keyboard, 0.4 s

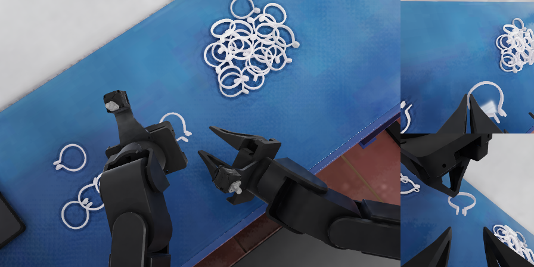R 17 789 198, -74 31 59, 41 -49 77, 40. L -65 799 214, 12 78 61, 91 -34 25, 3. Base. Camera 885, 0 97 26, 100 0 0

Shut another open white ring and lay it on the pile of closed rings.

R> a4 r2 s3 j1 L> d2 r2 x3
